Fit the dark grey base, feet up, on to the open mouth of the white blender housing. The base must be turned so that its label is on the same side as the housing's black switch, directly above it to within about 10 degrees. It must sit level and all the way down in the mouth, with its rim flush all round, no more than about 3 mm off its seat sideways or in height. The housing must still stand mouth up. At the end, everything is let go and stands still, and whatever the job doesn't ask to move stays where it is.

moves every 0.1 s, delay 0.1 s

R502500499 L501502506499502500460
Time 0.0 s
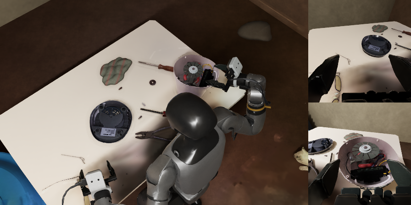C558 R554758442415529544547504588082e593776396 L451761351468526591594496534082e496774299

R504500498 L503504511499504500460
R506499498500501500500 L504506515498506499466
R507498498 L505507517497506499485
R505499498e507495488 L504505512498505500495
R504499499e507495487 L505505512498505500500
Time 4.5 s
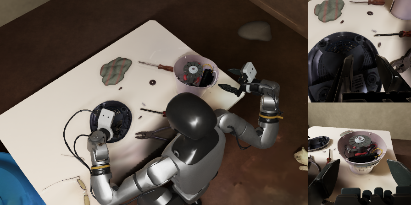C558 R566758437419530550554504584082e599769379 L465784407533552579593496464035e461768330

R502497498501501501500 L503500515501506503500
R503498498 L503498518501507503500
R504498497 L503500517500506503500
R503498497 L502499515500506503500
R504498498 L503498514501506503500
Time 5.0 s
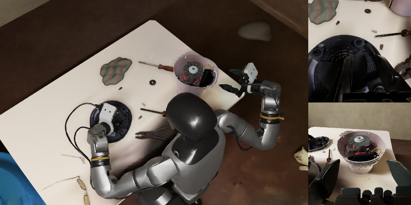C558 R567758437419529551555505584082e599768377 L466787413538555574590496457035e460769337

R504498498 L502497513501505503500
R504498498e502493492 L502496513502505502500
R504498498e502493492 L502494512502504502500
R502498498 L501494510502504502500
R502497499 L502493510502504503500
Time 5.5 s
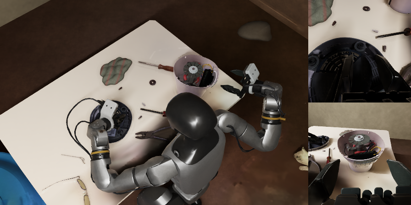C558 R568757436419529551555504584082e599767375 L467789417542557571588495452035e459769342

R502498498 L501493510502503503500
R503498498500501500500 L502492510503503502500
R503498498 L501492509503503502500
R503498498 L502491509503504502500
R503497498 L502491509503503502500
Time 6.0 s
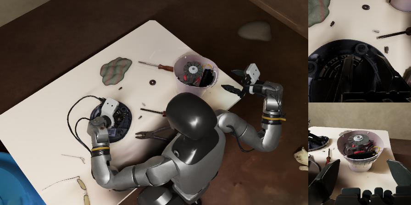C558 R569758436420529552555505583082e599766375 L468790419544558569586496449035e459769345

R503497498 L502491509503503502500
R503497498e501494492 L502490509503503502500
R503498498e501493491 L501490509503503503500
R502498498 L502490509503503502500
R502497498501501501500 L502491509503504502500
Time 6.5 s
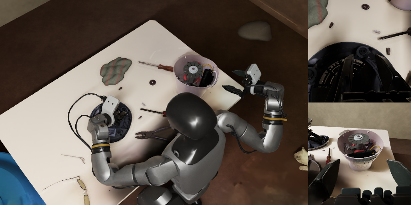C558 R570757435420529552555504583082e599765373 L468791421545559567585496447035e460768348

R502497498 L502490509503504502500
R502498498 L501491509503503503500
R502498498 L502490509503503502500
R502497498 L502489507503503502500
R502497499 L501488506504502502500
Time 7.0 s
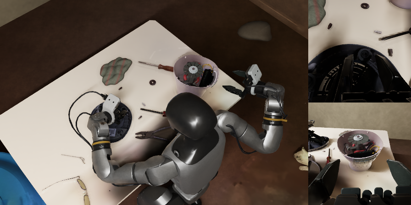C558 R570757435420529553556505583082e599765373 L468792423546559566583496445035e460768350

R502497499 L501488505504501502500
R501498499 L501488505504501502500
L501488504504502502500
L500489504503501501500
L500492503
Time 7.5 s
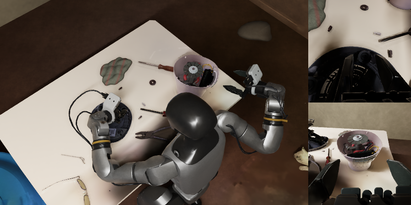C558 R571757435420529553556504582082e599765372 L469790424546559566583498444035e460768350

L500496501
hold
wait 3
L502502501
L503504501500502500500
L504506502
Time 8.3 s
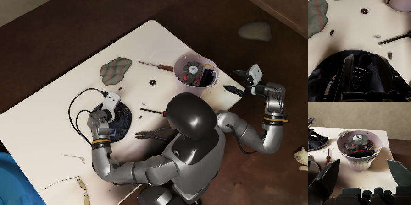C558 R571757435420529553556504582082e599765372 L469789424547558567582499443035e460768351

L503508501
L503510501
L502509500
L502509500
L500510500
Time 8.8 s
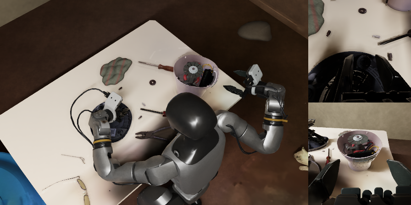C558 R571757435420529553556504582082e599765372 L470791425548557566582499442035e460769351

L500509500
L500506500499500500465
L500504499499500500465
L501504499499500500479
L500504499499500500486
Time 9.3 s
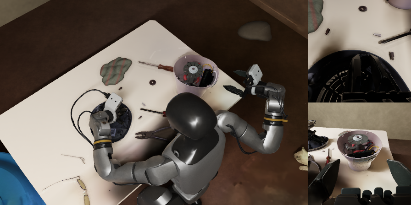C558 R571757435420529553556504582082e599765372 L470792425548557566582499442015e461769351

L500504499499500500486
L500503499499500500486
L500503499
L500503499
L500500500500500500490
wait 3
L497495502500496500490
L495490504500491500490
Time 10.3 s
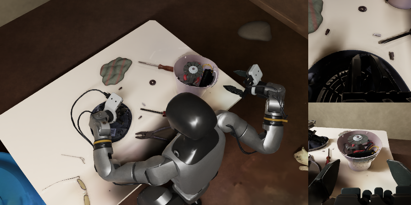C558 R571757435420529553556504582082e599765372 L470792425548557566581499442015e461769351

L489488508500484500490
L486486510501480500490
L484487511502478500490
L485490510502478500490
L483492509502478500490
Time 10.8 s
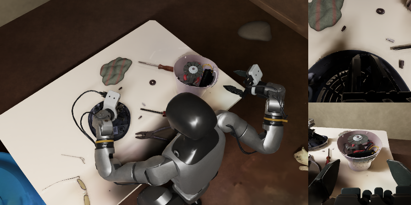C558 R571757435420529553556504582082e599765372 L465791428526560576595499468015e462771352

L482491508502478500490
L482492507502478500490
L481492506502477500490
L480493504502477501490
L479492503502477501490
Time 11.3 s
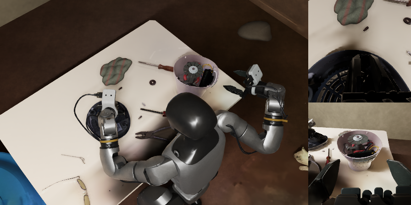C558 R571757435420529553556504582082e599765372 L458791431500560580600499501015e466776357

L479493501502477501490
L479493500502477501490
L478494498501477502490
L478494498501477502490
L479497497501477502490
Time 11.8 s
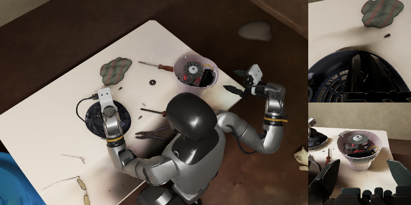C558 R571757435420529553556504582082e599765372 L450791431473560575594499535015e473780363

L479499496501477502490
L482504495501480503490
L484509495500484502490
L491503499501491503490e502503498
L496502499500496502490e498501497
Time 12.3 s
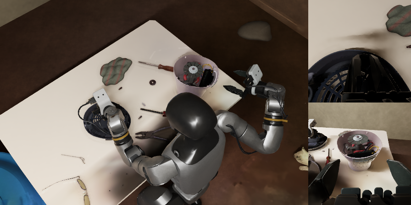C558 R571757435420529553556504582082e599765372 L442792430452558566580500559015e479783367

L503502501499501501520
L505502502499502501520
L505501502499502501516
L504499503
L503499502
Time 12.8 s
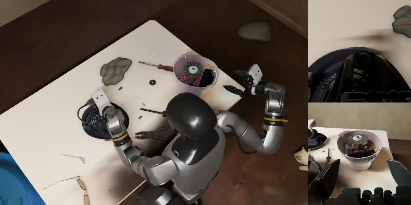C558 R571757435420529553556504582082e599765372 L442793429451559564580501560034e478783366

L503499502
L502499502
L501491501501503500500
L501483500501505500500
L499481497501512500500
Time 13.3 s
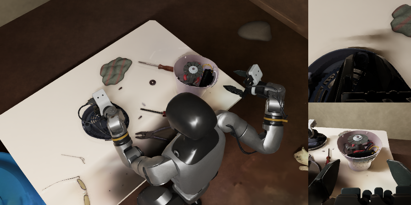C558 R571757435420529553556504582082e599765372 L443792430453559566582502557034e476782364

L496482493501517500500
L494489488501520500500
L502494491502523499500
L498495489503522499500
L497496488503522499500
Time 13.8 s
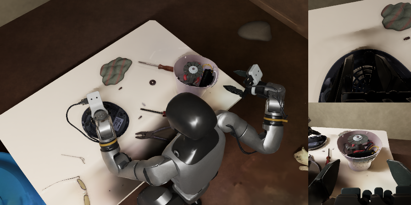C558 R571757435420529553556504582082e599765372 L440787424473558576595502532034e466776355

L496497487503522499500
L494497487503522499500
L493496487503521499500
L491496486503521499500
L489492485504520500500
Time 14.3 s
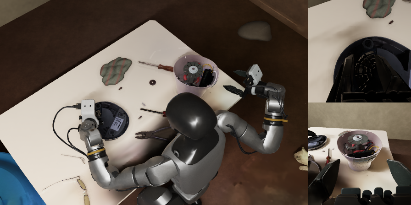C558 R571757435420529553556504582082e599765372 L440789417503558581600498498034e459769343

L488492485504519501500
L489493489503512502500
L490494490503510502500
L490493491503509501500
L489492491503509501500
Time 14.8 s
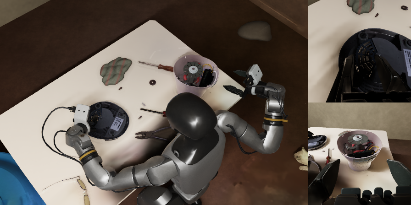C558 R571757435420529553556504582082e599765372 L438788413523556580597497474034e458765342

L489493491503508501500
L492494494502504501500
L492494494502504501500
L493493494502505501500
L492493493503506501500
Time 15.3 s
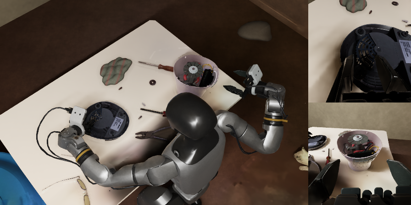C558 R571757435420529553556504582082e599765372 L437788410532555577593498463034e457763345

L493495495502504501500
L494496497
L495495499
L496494499
L496494500
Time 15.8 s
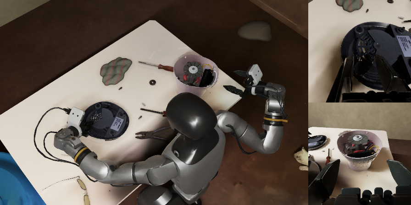C558 R571757435420529553556504582082e599765372 L436788409535556575591498459034e457762347

L496494500
L496494500
L497495500
L498497500
hold
